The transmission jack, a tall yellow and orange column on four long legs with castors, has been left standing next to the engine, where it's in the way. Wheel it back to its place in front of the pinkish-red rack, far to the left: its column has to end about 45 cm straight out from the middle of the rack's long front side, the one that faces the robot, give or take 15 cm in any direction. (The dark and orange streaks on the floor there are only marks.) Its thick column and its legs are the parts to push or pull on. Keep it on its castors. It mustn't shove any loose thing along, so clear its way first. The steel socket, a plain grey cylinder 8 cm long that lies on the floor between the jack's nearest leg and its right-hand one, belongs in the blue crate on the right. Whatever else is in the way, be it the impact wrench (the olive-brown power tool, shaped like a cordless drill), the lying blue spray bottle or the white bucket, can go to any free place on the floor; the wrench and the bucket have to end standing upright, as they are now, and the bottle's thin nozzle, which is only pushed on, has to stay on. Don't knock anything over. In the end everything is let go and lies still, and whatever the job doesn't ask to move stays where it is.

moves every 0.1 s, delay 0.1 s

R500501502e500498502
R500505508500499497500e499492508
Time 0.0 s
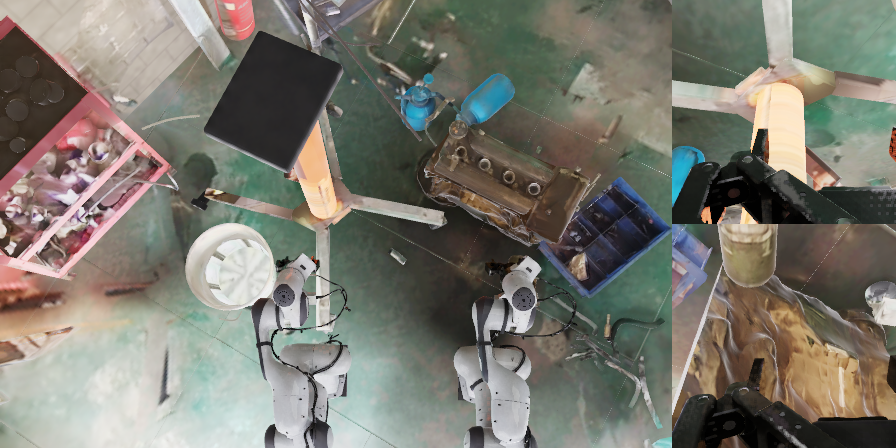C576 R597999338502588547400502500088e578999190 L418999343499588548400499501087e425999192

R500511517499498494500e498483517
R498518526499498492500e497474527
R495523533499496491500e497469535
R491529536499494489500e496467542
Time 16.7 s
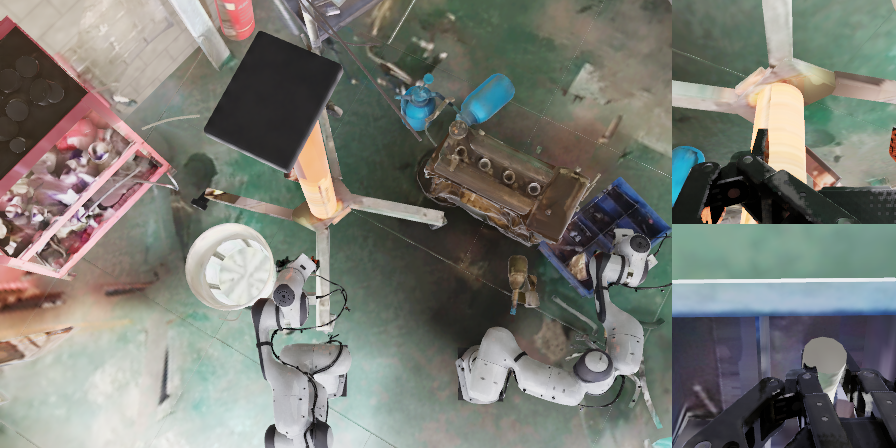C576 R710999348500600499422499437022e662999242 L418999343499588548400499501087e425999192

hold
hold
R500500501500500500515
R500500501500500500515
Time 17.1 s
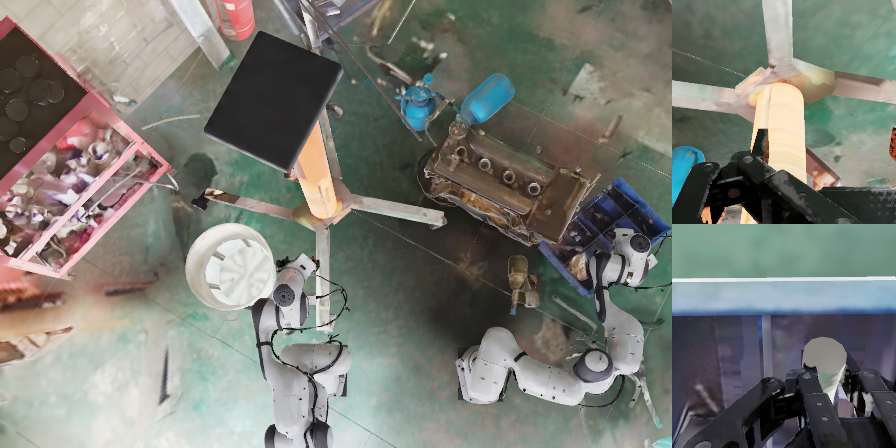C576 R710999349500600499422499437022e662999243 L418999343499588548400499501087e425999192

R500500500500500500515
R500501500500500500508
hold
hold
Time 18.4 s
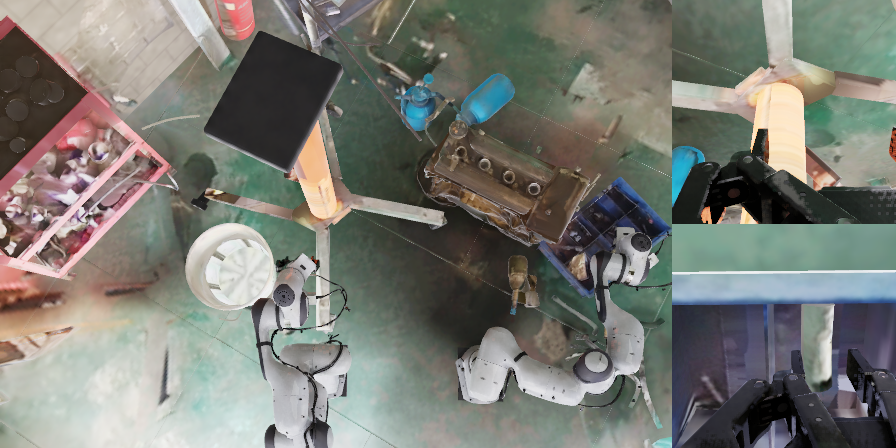C576 R710999349501600499422500437037e661999242 L418999343499588548400499501087e425999192

R499466498
R499467499
R499467499e492478501
R499466500e491477503
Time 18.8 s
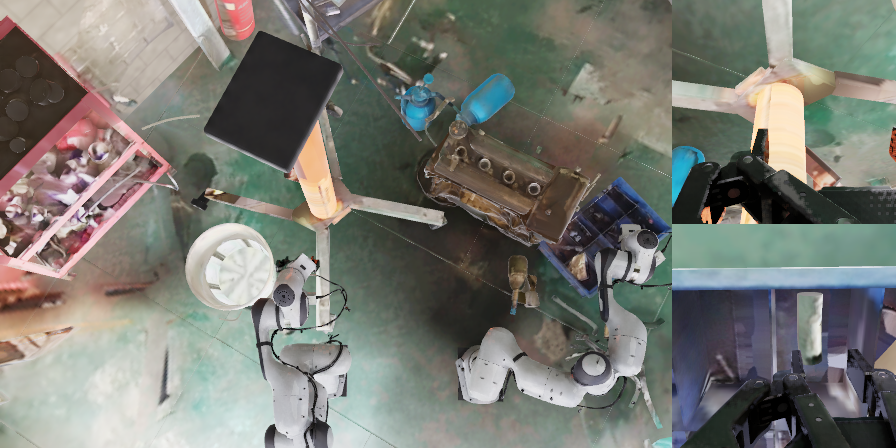C576 R710999349500600499422500437037e659999242 L418999343499588548400499501087e425999192

R499470499
R499476499
R500490499
R500497500
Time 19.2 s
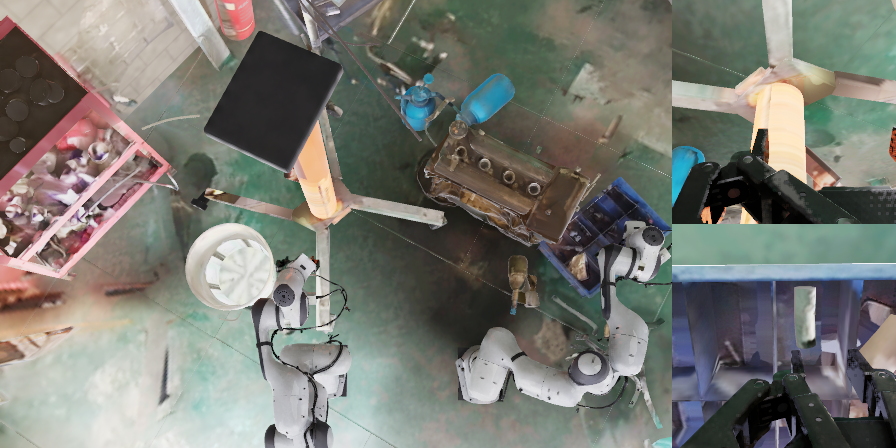C576 R710999349500600499422500437037e657999242 L418999343499588548400499501087e425999192

hold
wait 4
L495500500499498500500e503498501
L482502499497493498500e511493506
L463503498495485497500e523485513
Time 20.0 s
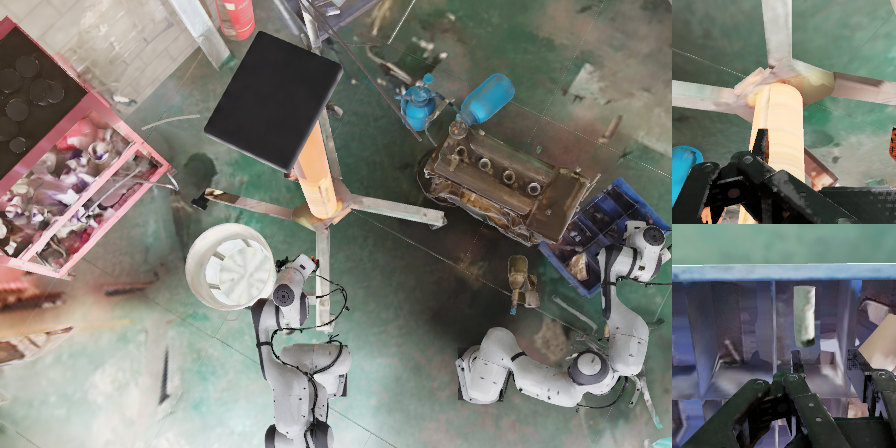C576 R710999349500600499422500437037e656999242 L413999342498589546400501493087e430999195

L446504495493479495500e532479522
L436505490491474493500e536475530
L427506483491470492500e535472538
L422508475491468491500e531472545
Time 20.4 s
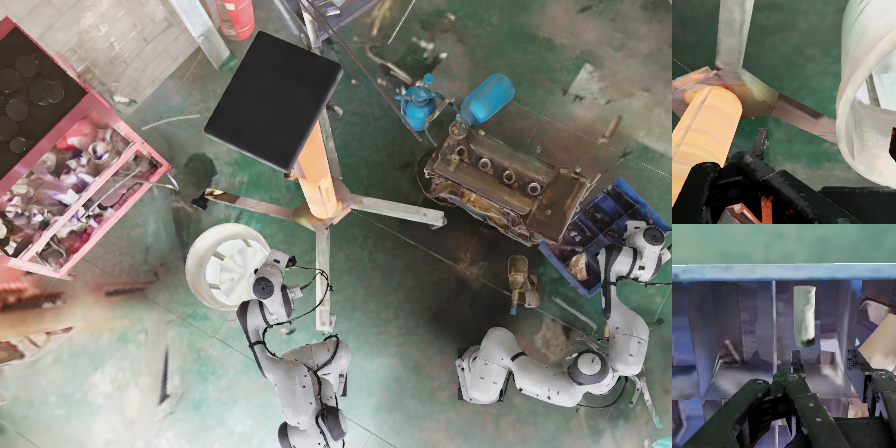C576 R710999349500600499422500437037e656999242 L389999337492594534410507458087e440992205

L422510465491467490500e524474548
L424510457492466489500e515476551
L430510452493467489500e506479550
L439511449494470489500e499482546
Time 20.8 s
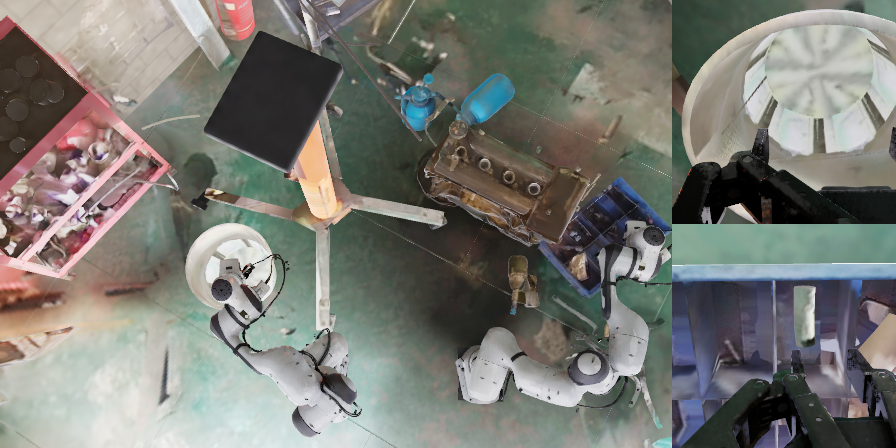C576 R710999349500600499422500437037e656999242 L356999319494598518444512418087e447983223

L449510450495473490500e493486539
L460508456497477491500e490490531
L473506467498484494500e491493521
L485503481499491496500e494496512
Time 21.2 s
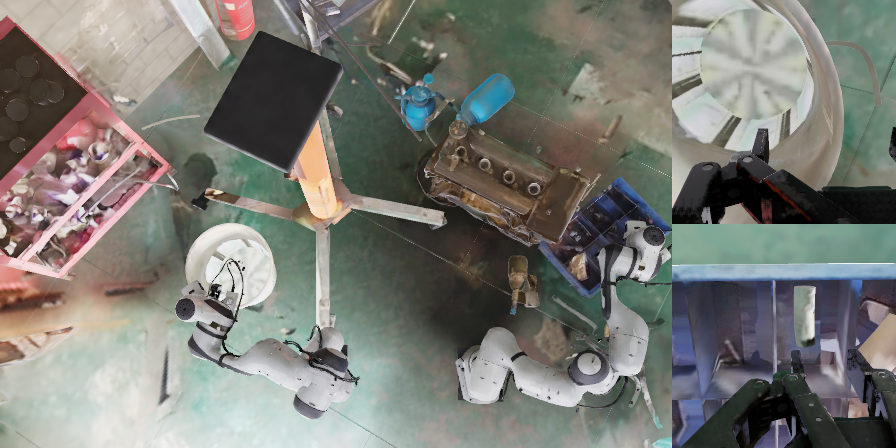C576 R710999349500600499422500437037e656999242 L338999299501599512477512403087e445978236

L496501495500497499500e498499504
hold
hold
hold
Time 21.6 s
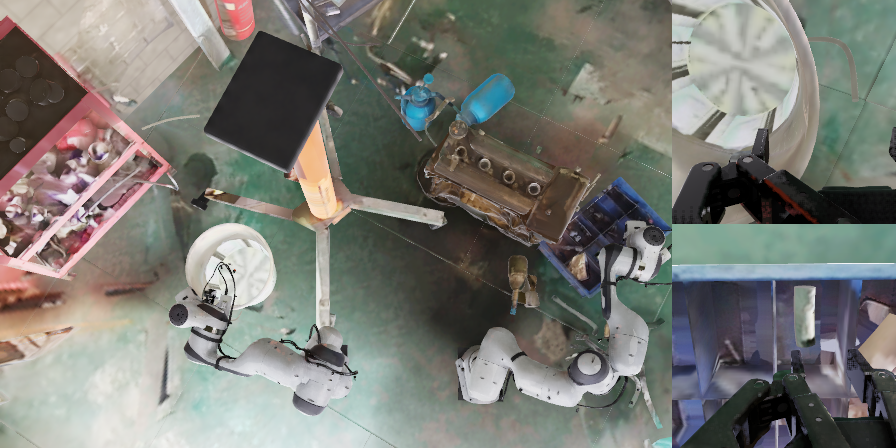C576 R710999349500600499422500437037e656999242 L337999298502599512480512403087e444977239

hold
L501507502500500500467
L501515503500500500467
L501524505500500500471
L500528507500500500480
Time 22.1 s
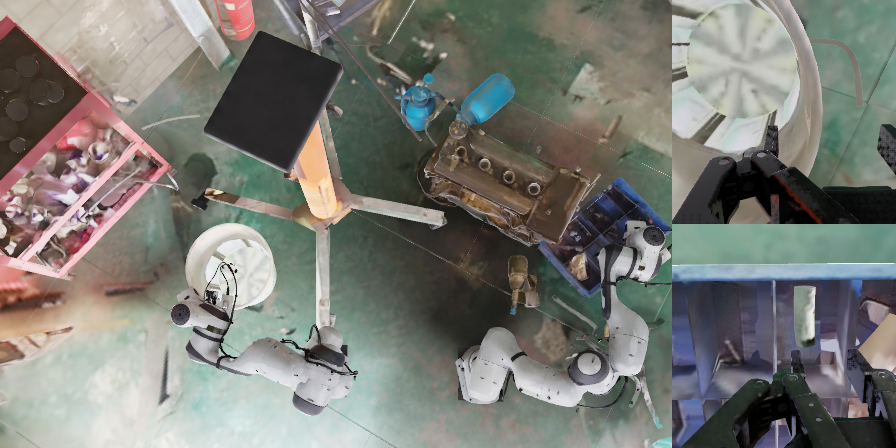C576 R710999349500600499422500437037e656999242 L338999299502599512480512403065e443977239

L500529508500500500490
L500528507
L500524505
L500520505
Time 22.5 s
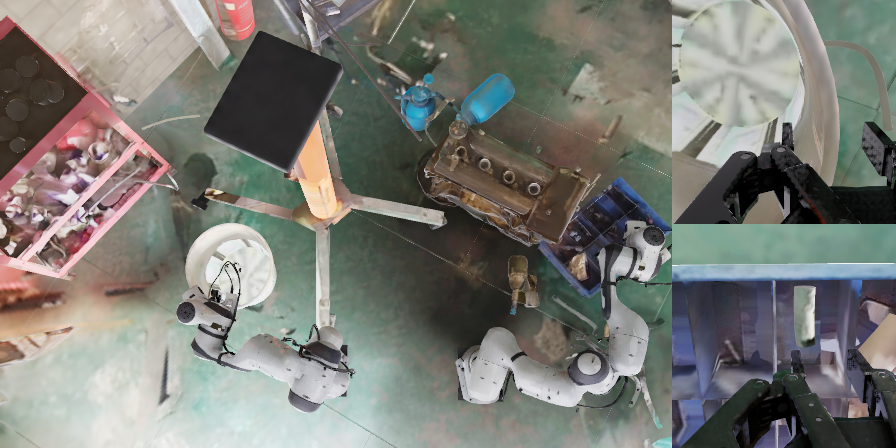C576 R710999349500600499422500437037e656999242 L338999301502599512480512403055e440976241

L500515504
L499513503
L499507502
L499503501
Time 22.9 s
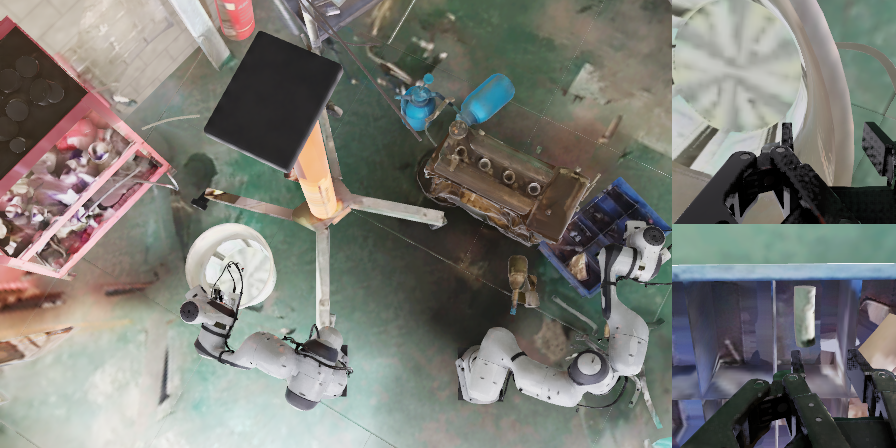C576 R710999349500600499422500437037e656999242 L338999302502599512480512403055e439976242

hold
hold
L500499500500500500460
L500500500500500500460
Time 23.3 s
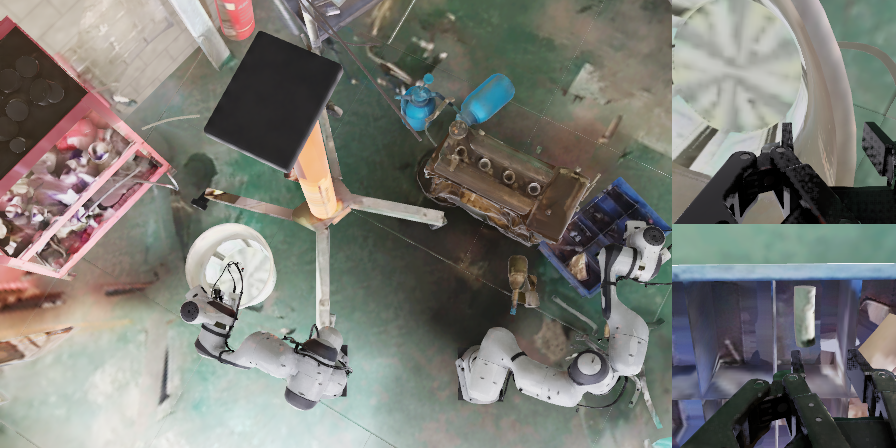C576 R710999349500600499422500437037e656999242 L338999302502599512480512403052e438976242

L500500500500500500460
L500500500500500500460
L500500500500500500467
L500501498499500500477
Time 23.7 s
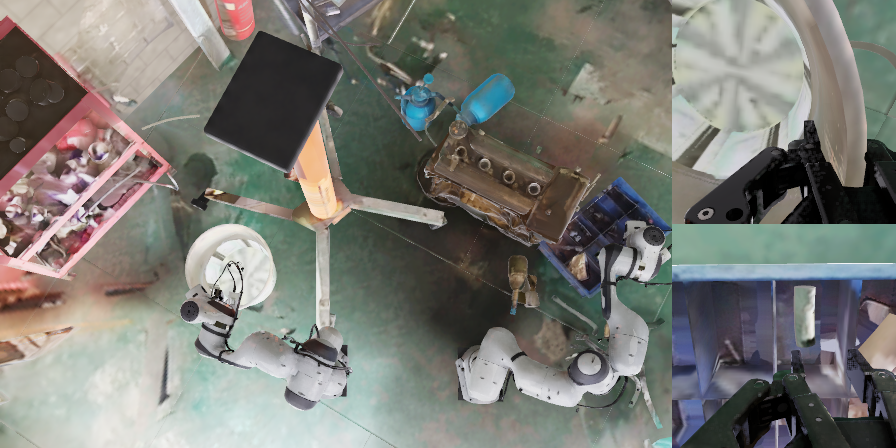C576 R710999349500600499422500437037e656999242 L338999303502599512480512403013e438976242

L500501498499500500486
L500501498499500500490
L500501497499500500490
L500501497499501500490
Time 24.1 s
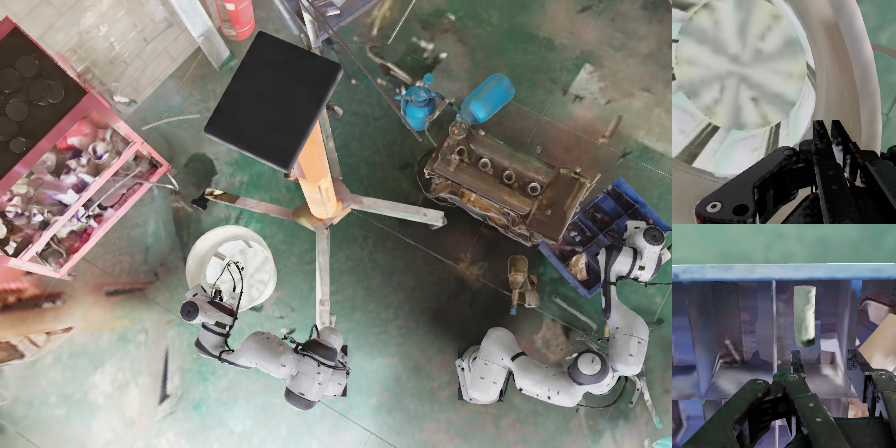C576 R710999349500600499422500437037e656999242 L338999303502599513481513403009e438976242

L500501497
L500501497
L500501496
L500501496
L500499496
L500497497
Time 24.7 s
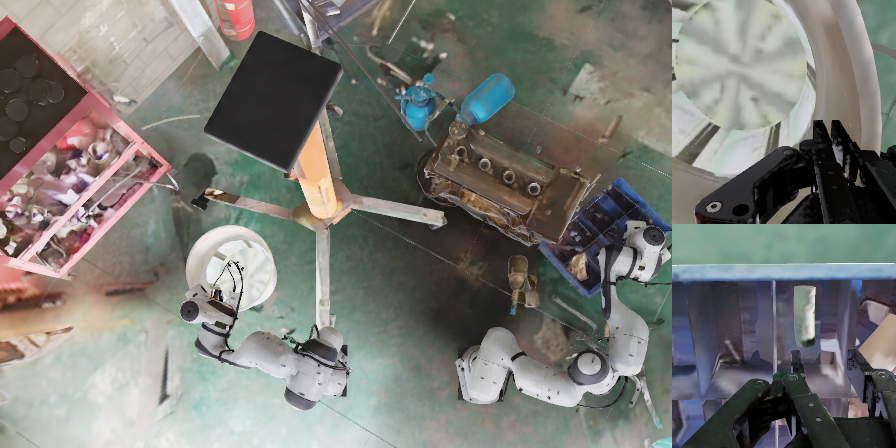C576 R710999349500600499422500437037e656999242 L338999303502599513480513403009e438976242

L500495497
L500494497
L500490498
L500487498
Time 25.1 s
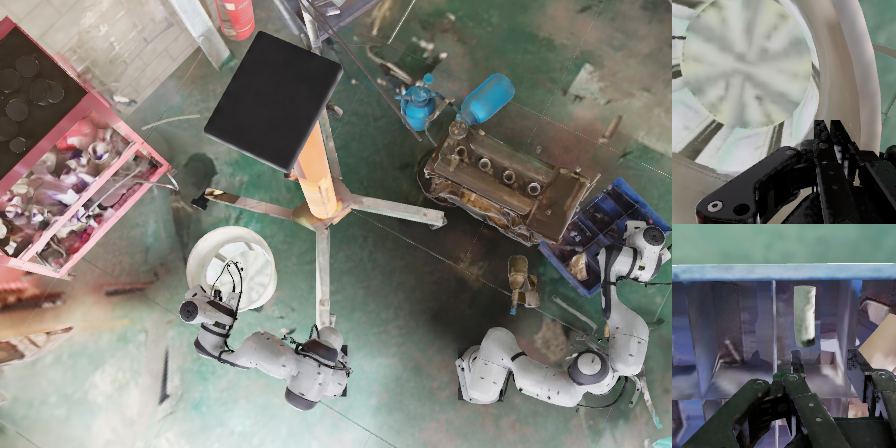C576 R710999349500600499422500437037e656999242 L338999303502599512480512403008e439976242

L500484499
L499482500
L500481502
L500482503
